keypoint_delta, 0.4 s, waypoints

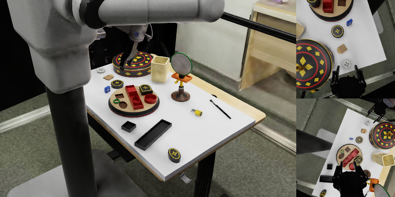R -89 583 1128, -28 94 18, 50 -2 87, 43. L -246 724 1438, 12 94 -32, -93 -1 -36, 61. Camera 783, 0 55 83, 100 0 0

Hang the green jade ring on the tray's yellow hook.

R440623507533509464520512480 L500500500496500499504500502
